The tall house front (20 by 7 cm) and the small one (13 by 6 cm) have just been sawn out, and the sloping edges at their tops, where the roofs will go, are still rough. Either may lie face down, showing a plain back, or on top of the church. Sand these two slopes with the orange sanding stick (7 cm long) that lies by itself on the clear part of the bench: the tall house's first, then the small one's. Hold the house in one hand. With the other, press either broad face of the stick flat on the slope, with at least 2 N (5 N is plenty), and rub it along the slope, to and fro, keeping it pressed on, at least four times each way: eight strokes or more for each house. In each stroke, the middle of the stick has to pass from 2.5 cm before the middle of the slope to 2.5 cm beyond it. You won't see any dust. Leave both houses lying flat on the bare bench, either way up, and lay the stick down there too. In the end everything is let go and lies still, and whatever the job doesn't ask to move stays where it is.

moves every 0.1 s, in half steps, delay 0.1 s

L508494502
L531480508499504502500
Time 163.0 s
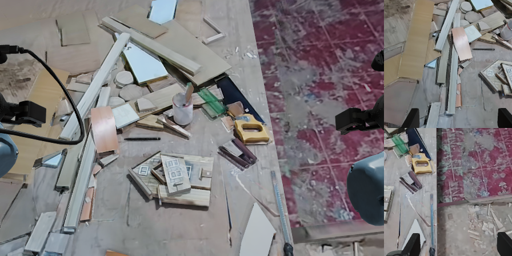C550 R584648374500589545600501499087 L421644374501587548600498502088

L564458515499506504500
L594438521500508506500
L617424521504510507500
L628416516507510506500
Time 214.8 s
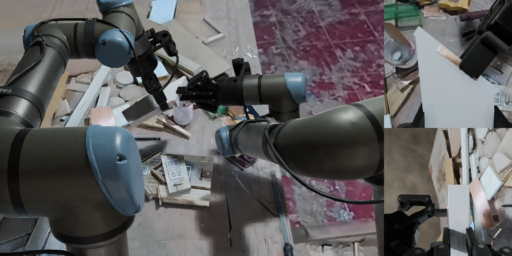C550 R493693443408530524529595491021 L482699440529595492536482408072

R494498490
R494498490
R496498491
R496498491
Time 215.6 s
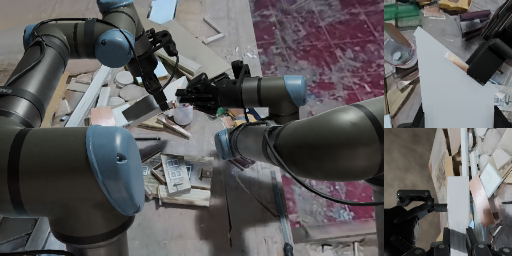C550 R492693441408530524529595491021 L482699440529595492536482408072

R494498490
R494498490
R496498491
R496498491
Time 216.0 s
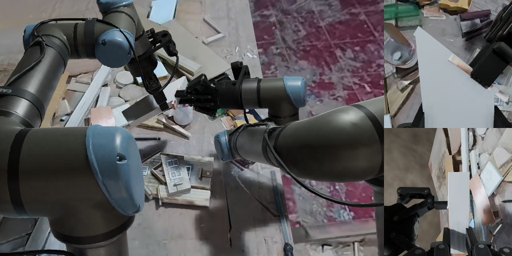C550 R492693440408530524529595491021 L482699440529595492536482408072

R496498493
R495498495
R497498497
R497498497
R497498497
R497498497
R497498497
R497498497
R497498497
R497498497
R497498497
R497498497
R497498497
R497498497
R500498500499500502490
R501498504
R502500507
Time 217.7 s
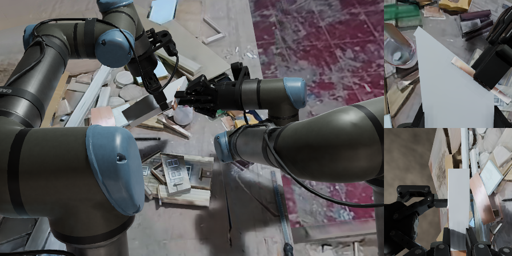C550 R492693440408530524528595491021 L482699440529595492536482408072

R503500511
R503502511
R503502511
R503502511
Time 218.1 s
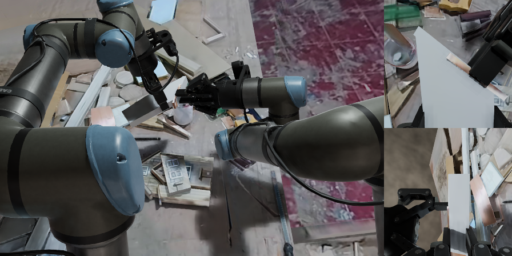C550 R492693441408529524528596491021 L482699440529595492536482408072

R503502511
R503500511
R501500511
R501500511
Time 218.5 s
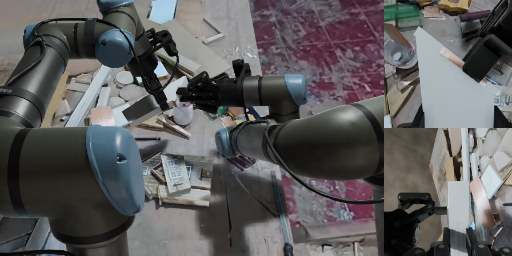C550 R493693443408530524528596491021 L482699440529595492536482408072

R501502511
R503502511
R503502511
R503502511
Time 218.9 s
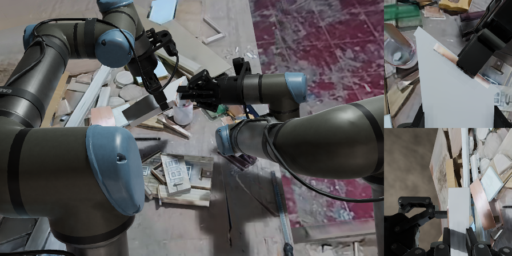C550 R493693445408529524528596491021 L482699440529595492536482408072

R503500511
R503500511
R503500511
R503502511
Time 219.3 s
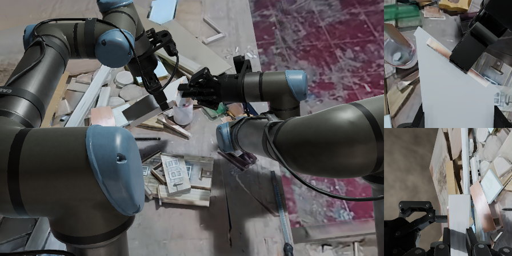C550 R494693447408530524528596491021 L482699440529595492536482408072

R503502511
R503502511
R503502511
R503502511
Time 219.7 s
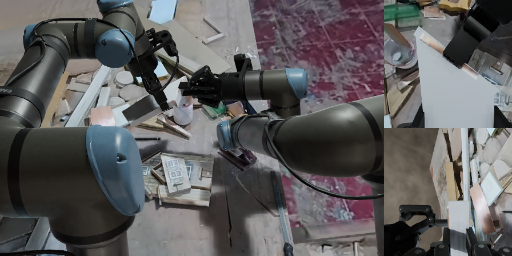C550 R494693449408529524528596491021 L482699440529595492536482408072

R501500511
R501500511
R503500511
R503502511
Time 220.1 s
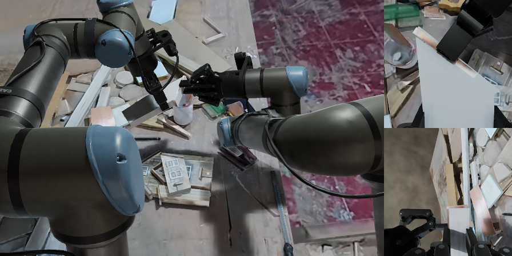C550 R495693451408529524528596491021 L482699440529595492536482408072

R503502511
R503502511
R503502511
R503502511
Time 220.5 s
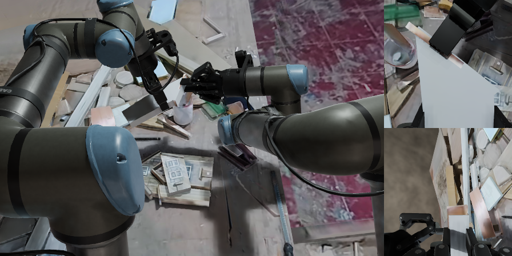C550 R495693452408530524528596491021 L482699440529595492536482408072

R501500511
R499500504
R495500495
R493500488
